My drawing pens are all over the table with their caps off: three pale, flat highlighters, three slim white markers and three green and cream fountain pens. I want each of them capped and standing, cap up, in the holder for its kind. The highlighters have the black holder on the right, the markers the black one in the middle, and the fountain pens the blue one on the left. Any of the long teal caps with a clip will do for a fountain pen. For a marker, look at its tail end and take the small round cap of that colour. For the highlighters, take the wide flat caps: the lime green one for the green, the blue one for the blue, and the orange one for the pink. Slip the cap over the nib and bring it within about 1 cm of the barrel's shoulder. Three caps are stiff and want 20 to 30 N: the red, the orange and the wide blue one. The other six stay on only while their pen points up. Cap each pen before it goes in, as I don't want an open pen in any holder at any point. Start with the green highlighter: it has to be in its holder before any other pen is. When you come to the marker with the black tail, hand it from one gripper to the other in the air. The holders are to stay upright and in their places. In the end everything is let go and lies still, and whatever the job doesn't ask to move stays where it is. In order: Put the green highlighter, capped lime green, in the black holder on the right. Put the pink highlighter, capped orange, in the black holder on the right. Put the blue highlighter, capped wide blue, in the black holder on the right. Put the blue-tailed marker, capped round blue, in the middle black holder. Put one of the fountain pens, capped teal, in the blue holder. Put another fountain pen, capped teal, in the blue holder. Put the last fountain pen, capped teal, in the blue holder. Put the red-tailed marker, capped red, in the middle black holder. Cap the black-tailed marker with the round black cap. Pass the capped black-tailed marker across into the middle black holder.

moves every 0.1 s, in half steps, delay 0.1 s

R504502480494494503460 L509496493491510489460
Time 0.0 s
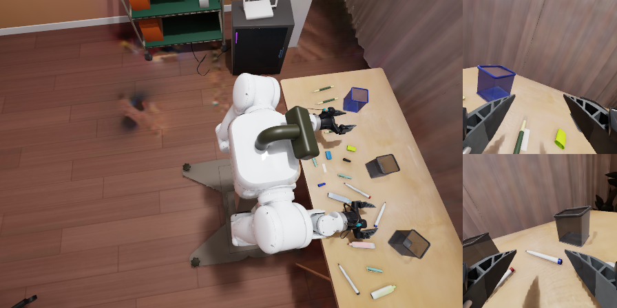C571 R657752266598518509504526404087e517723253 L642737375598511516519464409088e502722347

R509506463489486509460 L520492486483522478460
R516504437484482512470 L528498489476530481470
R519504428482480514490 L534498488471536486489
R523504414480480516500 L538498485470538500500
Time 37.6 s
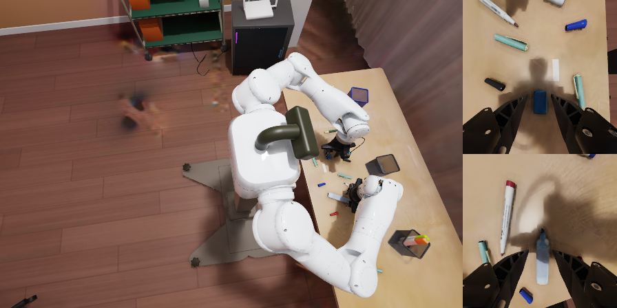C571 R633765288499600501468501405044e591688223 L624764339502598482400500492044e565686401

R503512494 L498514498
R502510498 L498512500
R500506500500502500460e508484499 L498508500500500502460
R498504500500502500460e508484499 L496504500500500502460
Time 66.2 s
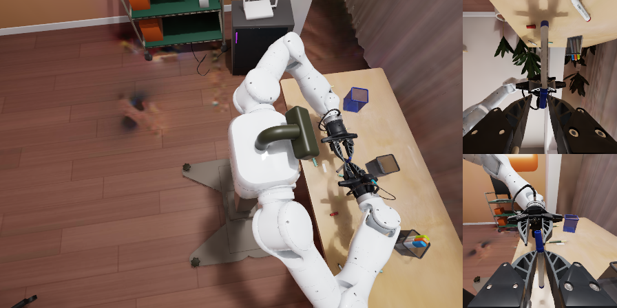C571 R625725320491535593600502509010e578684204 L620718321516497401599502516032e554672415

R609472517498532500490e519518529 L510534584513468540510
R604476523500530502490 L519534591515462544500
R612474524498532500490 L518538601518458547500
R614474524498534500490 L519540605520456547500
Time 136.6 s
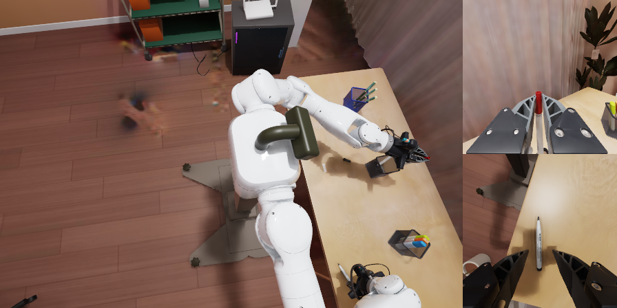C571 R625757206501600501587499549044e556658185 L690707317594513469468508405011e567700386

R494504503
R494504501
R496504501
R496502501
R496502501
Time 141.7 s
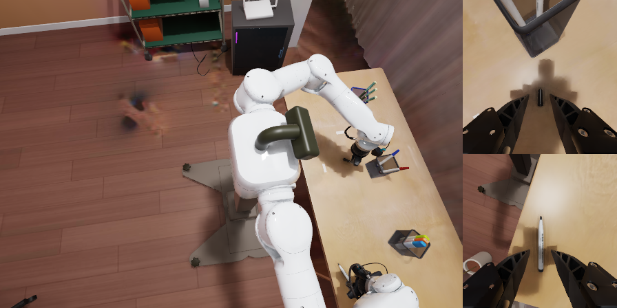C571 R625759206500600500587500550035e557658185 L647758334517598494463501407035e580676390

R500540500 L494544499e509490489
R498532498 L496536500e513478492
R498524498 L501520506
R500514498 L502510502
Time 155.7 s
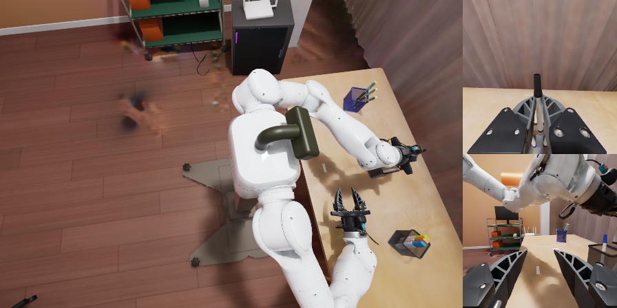C571 R620732294497498600600500503049e569683197 L688718325589542518519502402010e580692374

L494578501
L490594499
L490592497
L492576497
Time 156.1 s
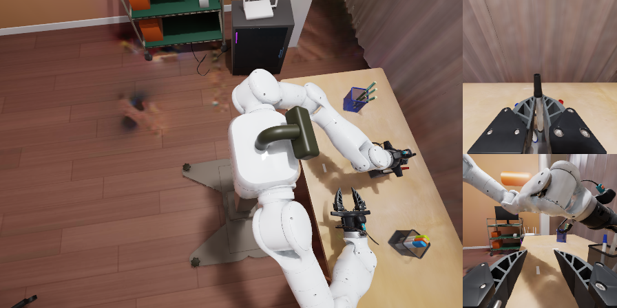C571 R620732294497498600600500503049e569683197 L688731325589543517518503402010e578695373

L492562499e486526482
L494538499e488520486
L494526499
L496510500500498502514
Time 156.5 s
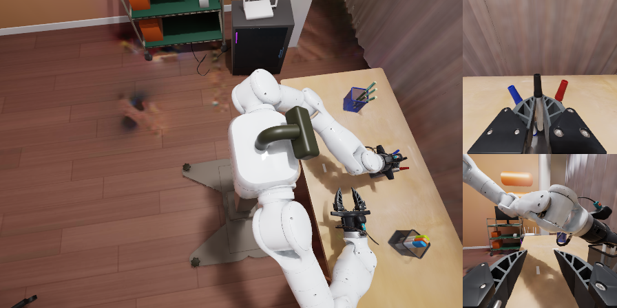C571 R620732294497498600600500503049e569683197 L687741325589543517517504402010e576698370

L496506500500500502512
L496504498500500502510
L494504497
L484498496
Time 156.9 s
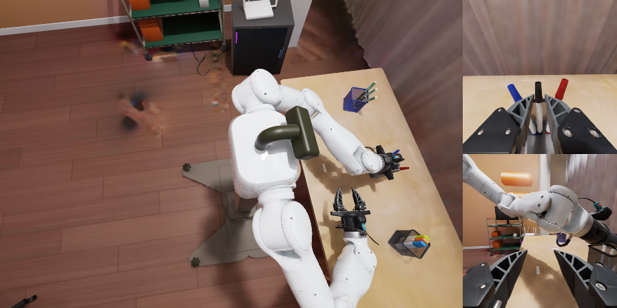C571 R620732294497498600600500503049e569683197 L687741325588543518518504402021e576699370

L474494495
L461488491
L453484490
L449476488498500500529
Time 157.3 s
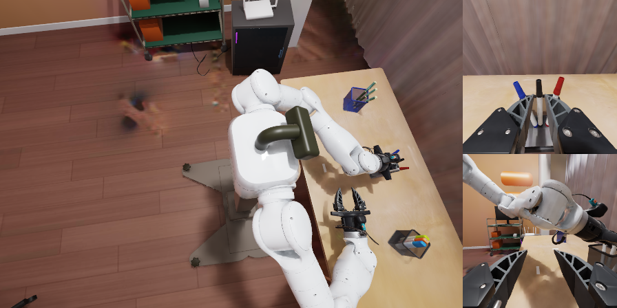C571 R620732294497498600600500503049e569683197 L682738324588543518518504402021e575699372

L449470488500500500529
L453468488500502502517
L457466489
L465470494e483516506
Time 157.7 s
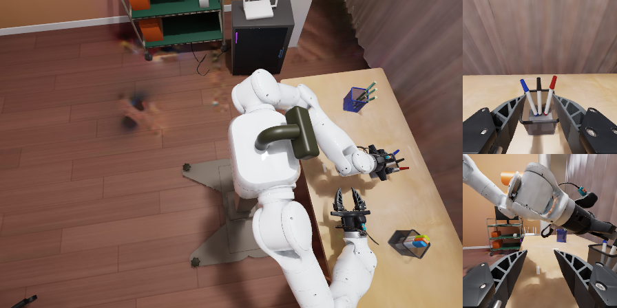C571 R620732294497498600600500503049e569683197 L672731322588543518518504402049e572700376

L469474490e482518500
L480490496
L492498497
L498504502
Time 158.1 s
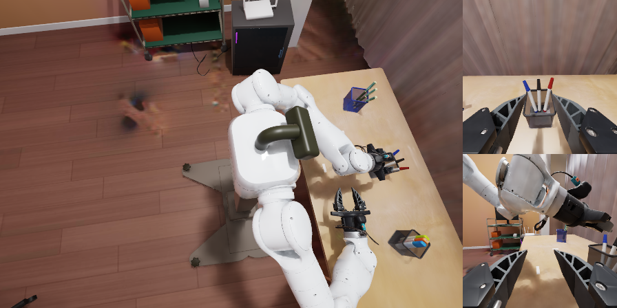C571 R620732294497498600600500503049e569683197 L668726321588544517518503402049e570702377

L498504502
L498504500
hold
hold
hold
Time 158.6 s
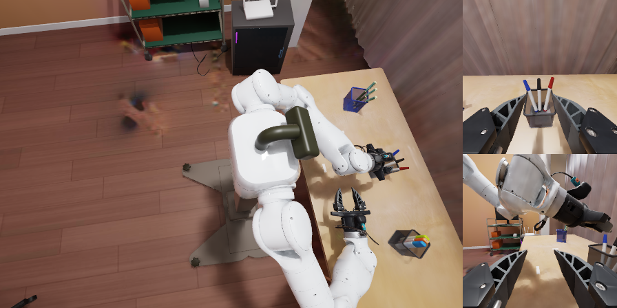C571 R620732294497498600600500503049e569683197 L668727321588544517518504402049e570702377

hold
hold
hold
hold
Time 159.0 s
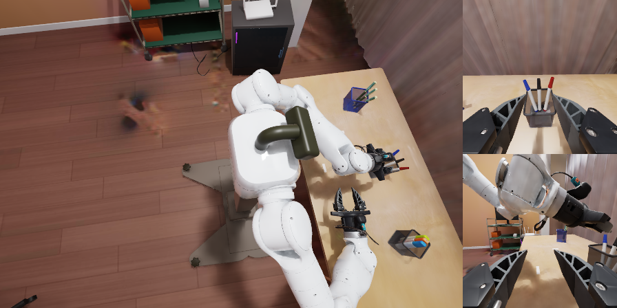C571 R620732294497498600600500503049e569683197 L668727321588544517518504402049e570702377

hold
hold
hold
hold
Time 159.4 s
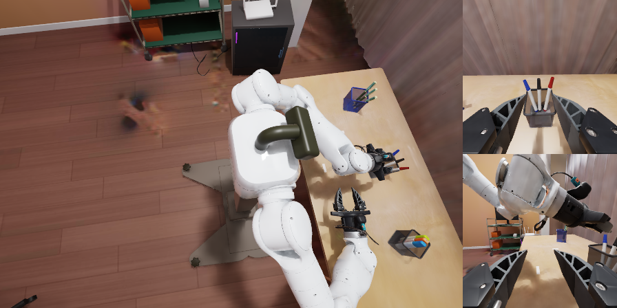C571 R620732294497498600600500503049e569683197 L668727321588544517518504402049e570702377

hold
hold
hold
hold
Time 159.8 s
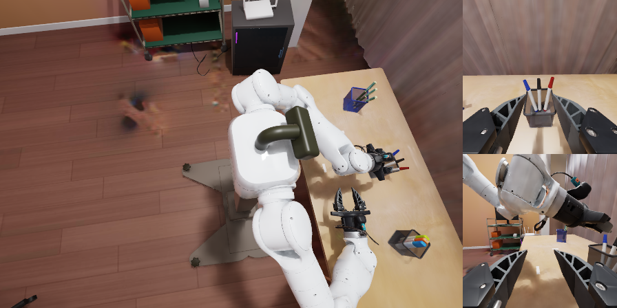C571 R620732294497498600600500503049e569683197 L668727321588544517518504402049e570702377

done
